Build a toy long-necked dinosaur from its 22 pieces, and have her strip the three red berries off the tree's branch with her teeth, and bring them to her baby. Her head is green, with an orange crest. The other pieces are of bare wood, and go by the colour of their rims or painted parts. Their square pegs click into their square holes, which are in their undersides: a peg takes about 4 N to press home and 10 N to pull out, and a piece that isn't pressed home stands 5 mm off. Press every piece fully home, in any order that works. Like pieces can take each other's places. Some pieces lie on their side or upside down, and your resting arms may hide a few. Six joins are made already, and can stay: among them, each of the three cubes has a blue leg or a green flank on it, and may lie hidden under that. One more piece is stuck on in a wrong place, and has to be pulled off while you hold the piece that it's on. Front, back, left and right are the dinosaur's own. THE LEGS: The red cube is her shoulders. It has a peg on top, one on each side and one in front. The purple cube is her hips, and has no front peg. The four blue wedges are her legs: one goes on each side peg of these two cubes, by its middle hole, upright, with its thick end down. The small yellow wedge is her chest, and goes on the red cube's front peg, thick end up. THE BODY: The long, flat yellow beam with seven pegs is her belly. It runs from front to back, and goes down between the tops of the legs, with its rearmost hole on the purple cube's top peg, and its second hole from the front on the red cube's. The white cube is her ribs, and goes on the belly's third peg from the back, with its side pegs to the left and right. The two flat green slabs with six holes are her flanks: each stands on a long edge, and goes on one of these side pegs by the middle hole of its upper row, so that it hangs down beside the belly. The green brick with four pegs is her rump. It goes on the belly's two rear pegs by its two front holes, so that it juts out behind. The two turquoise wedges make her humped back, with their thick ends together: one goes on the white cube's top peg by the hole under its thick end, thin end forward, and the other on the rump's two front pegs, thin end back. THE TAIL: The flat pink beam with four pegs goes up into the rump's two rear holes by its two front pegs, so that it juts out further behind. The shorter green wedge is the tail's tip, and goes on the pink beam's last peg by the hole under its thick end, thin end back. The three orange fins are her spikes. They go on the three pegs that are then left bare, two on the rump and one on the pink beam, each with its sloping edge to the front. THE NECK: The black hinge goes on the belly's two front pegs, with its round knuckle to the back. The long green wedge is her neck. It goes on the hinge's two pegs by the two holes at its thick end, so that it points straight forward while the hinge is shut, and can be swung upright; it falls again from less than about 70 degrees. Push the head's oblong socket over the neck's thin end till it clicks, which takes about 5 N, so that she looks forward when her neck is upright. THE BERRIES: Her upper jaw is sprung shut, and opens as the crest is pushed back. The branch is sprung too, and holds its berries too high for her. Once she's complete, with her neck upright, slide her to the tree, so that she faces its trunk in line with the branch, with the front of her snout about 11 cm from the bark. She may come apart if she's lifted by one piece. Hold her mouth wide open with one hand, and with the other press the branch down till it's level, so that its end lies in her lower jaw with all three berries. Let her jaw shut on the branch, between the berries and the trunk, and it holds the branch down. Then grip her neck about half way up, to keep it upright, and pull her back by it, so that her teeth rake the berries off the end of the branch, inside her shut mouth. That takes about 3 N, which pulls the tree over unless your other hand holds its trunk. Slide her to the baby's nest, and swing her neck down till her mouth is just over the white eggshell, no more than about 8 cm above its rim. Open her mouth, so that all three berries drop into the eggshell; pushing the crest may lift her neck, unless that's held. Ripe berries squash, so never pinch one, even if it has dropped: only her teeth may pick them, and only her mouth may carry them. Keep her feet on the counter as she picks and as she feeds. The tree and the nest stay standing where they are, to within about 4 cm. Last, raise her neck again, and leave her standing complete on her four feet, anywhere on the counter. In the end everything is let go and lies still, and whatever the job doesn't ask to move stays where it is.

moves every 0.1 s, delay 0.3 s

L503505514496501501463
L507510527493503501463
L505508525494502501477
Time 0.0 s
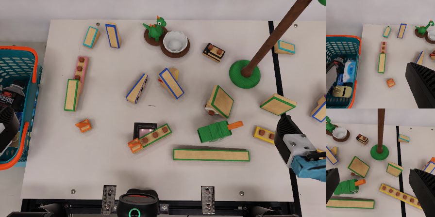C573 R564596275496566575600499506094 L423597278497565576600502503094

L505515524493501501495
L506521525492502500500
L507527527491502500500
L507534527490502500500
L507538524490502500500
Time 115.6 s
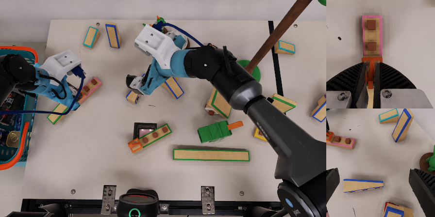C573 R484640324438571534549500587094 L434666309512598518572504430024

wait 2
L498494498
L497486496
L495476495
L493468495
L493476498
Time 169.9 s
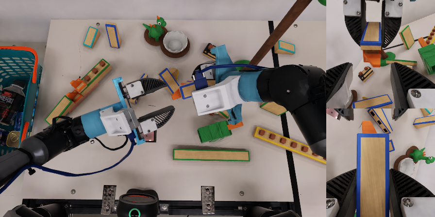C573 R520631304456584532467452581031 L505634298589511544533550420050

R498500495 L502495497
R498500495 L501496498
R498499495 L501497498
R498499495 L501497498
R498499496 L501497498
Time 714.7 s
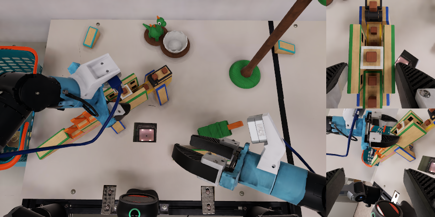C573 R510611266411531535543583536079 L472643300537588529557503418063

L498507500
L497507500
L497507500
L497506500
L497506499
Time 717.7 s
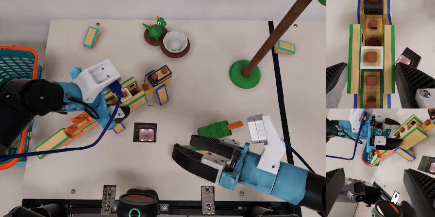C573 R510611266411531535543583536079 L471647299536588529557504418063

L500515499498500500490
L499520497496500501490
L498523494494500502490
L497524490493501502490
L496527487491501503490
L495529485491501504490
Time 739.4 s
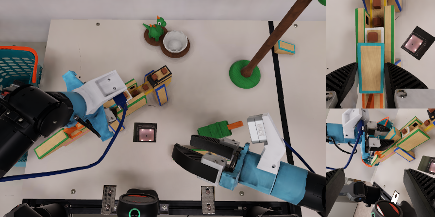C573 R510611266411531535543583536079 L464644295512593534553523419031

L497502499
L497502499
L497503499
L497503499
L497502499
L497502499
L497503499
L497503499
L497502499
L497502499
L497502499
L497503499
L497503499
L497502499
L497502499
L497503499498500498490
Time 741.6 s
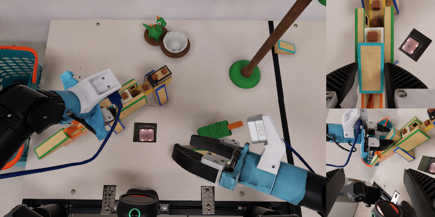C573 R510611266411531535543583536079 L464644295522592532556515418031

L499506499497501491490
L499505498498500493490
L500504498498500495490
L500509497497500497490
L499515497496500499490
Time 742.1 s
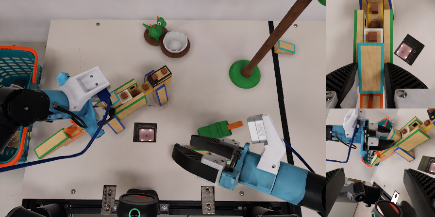C573 R510611266411531535543583536079 L464646295533590530557506418031

L498522492493501501490
L496528487491501503490
L495534483488501504490
L494539479486502505490
L493541476484503506490
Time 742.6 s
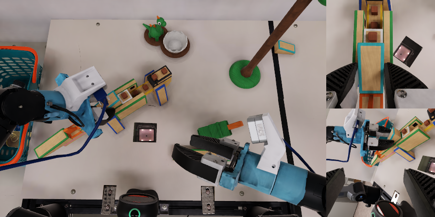C573 R510611266411531535543583536079 L464646295536589530557504418031

L492542474484503506490
L492539474484503506490
L493536476485502506490
L493536477486502505490
L493536477486502505490
L493536477486503505490
L493536476486502505490
L496519488492501503490
L499503499499499500490
L499499499499500500490
L499495501500500500490
L500497500
L500498500
L499498500
L499497500
L500498500
L500498500
L499498500
L499498500
L499498500
L500498500
L500498500
L500498500
L500498500
L500498500
L500498500
L500498500
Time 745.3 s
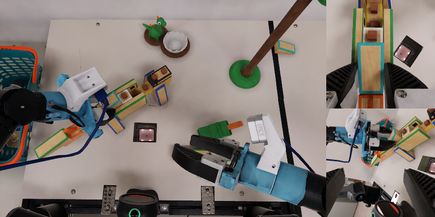C573 R510611266412531535543583536079 L464647294536589529557504418031

R501486506503502500510 L500498500499500500521
R502472512506503501510 L501499500500500500521
R501469512506502501506 L501499500500500500517
R503466516507503502500 L499497498
R505464519507505502500 L497493496
R507462522507506503500 L495490494
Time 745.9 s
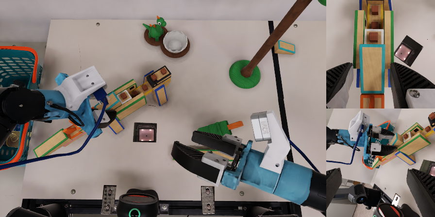C573 R510605268412528538543581540088 L464646295535589529557504418050

R505472518504505503500 L496493495
R507473520504506503500 L495491494
R510470524504508504500 L493488493
R513465529505510505500 L492484491
R510473523504508504500 L494488493
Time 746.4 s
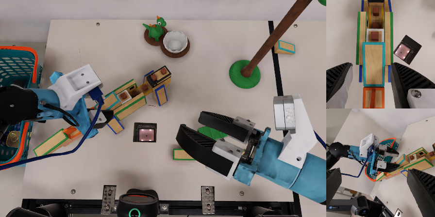C573 R512592273414522545544577546089 L462642294535589529557505418050

R512475524503509505500 L497495495
R515473527503510505500 L500500497
R519469531504512506500 L501502497
R515476524503509505500 L501502498
R517477524503509505500 L501502498
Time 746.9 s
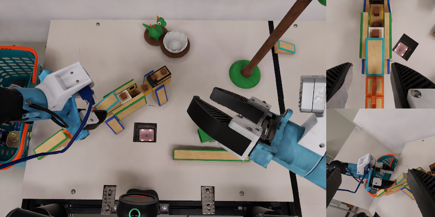C573 R517581282419515556546576546089 L460637292535589529557505418050

R520475525503510506500 L501502498
R523470529504512506500 L501502498
R518477523503510505500 L501502498
R520476522503510506500 L501502498
R523474523503510506500 L501502498
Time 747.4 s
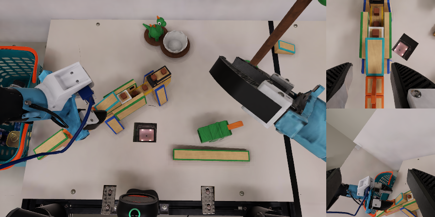C573 R524571291427506568548575545089 L460637292535589529557505418050

R527470525504512507500 L501502498
R521477519503509505500 L501502498
R522477519503509506500 L501502498
R525475520503510506500
R530471522504512507500
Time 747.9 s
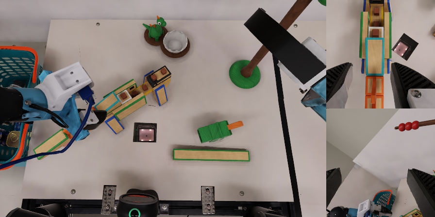C573 R532561299437498578550576542089 L460637292535589529557504418050

R523477517504509505500
R524477515504509505500
R528475516504510506500
R533471517505511507500
R525478514504509506500
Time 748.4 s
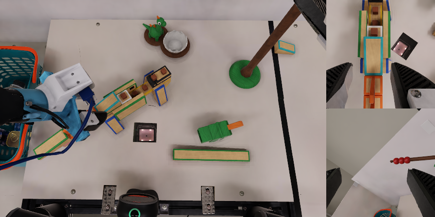C573 R541553306447491585550577540089 L460638292535589529557504418050

R526478512504509506500
R529475512505510506500
R535471512506511506500
R527478510504508505500
R529481510503508505500
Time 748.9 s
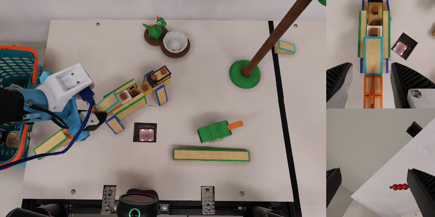C573 R552543310460482590551577538089 L460638292535589529557504418050

R533481512503510506500
R539478513504512507500
R530484510503509506500
R531491513502509505500
R535497517500509505500
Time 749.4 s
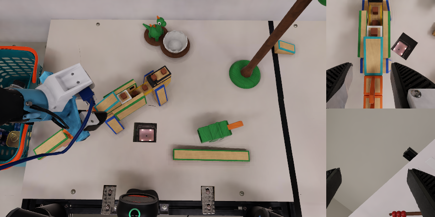C573 R564534314474474593552578536089 L460638292535589529557504418050

R542499521499511505500
R532500516499508504500
R530507517498507504500
R530513519496508503500
R535517523495509503500
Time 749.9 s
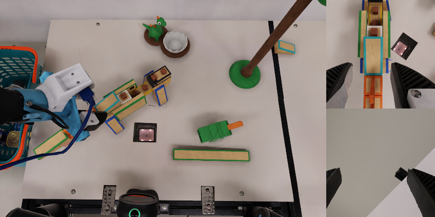C573 R577532319488472595551581530089 L460638292535589529557504418050

R527513518496507502500
R527516518495506502500
R527520519494506502500
R531524521493507502500
R524519516495506501500
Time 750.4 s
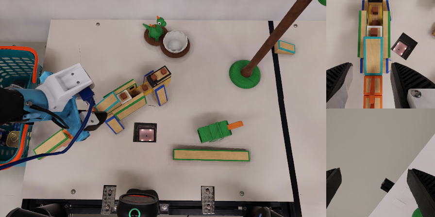C573 R588538326498478597550584521089 L460638292535589529557504418050

R524521516495506501500
R524524517494506501500
R528530519492506501500
R522524515494505501500
R522525515494505501500
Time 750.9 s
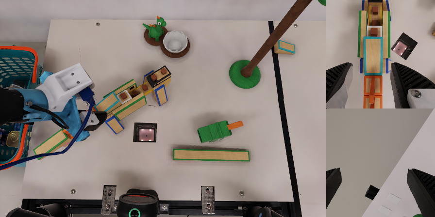C573 R598548334506487599550586509089 L460638292535589529557504418050

R523527515494505501500
R526533517492506502500
R521527513493505501500
R520528514493504501500
R520531515493503501500
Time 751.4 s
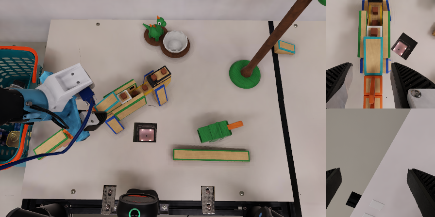C573 R606559340512496599548588497089 L460638292535589529557504418050

R522535517492503502500
R517526513494503501500
R514527513494502501500
R513529515493501500500
R514535518492501501500
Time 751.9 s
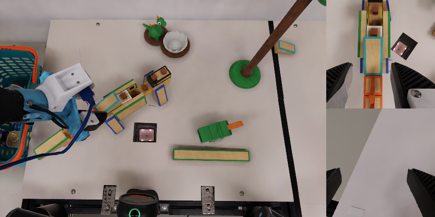C573 R613572345515507599546588487089 L460638292535589529557504418050

R511527514494501501500
R506528514494499501500
R503530516493498501500
R501536519492496501500
R499528515493496501500
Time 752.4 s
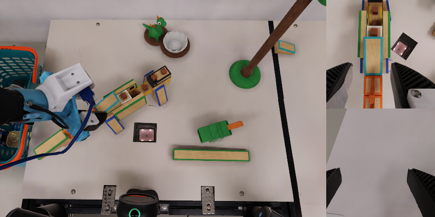C573 R616584350516516598545587479089 L460638292535589529557504418050

R494530515493495500500
R491532515492494500500
R489537517491493499500
R490529514492493499500
R488530512491492497500
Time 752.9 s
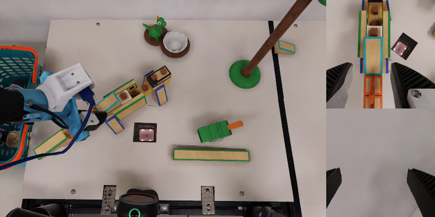C573 R617597356512526596544585471089 L460638292535589529557504418050

R486533512490491495500
R485536512490491494500
R483541510488489492500
R482542508487488489500
R485530505490490490500
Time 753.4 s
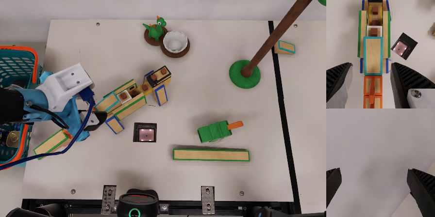C573 R614611360504538592551579465089 L460638292535589529557504418050

R486528504490489488500
R486530503489488486500
R485533501488486484500
R485536499487485483500
R486534498487485482500
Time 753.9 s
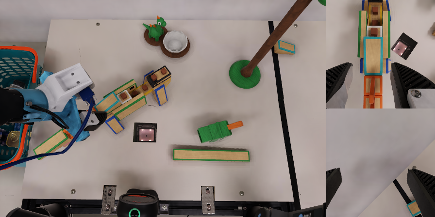C573 R609625362498552585566565462089 L460638292535589529557504418050

R488532497488485482500
R490530496488485482500
R491529496488484482500
R493530495488484482500
R494530493488484482500
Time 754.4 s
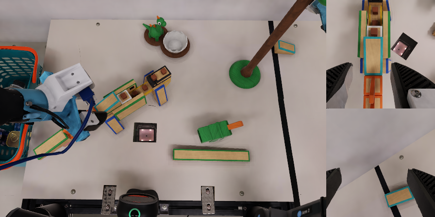C573 R604639360496567574585541468089 L460638292535589529557504418050

R495530491488486484500
R496528491488488486500
R496525491490490489500
R497521492491491491500
R498517493493493493500
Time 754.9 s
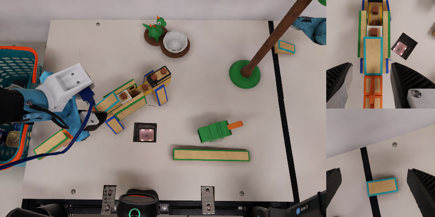C573 R602650357499579562597516482089 L460638292535589529557504418050

R498515493493494495500
R498514494494495496500
R497513494495496496500
R497512495495496496500
R497512495495496496500
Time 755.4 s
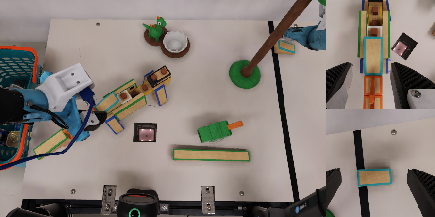C573 R602656354501584554599506489089 L460638292535589529557504418050

R498511496496497497500
R498508497497498498500
R498507498497498499500
R497506499
R497505499
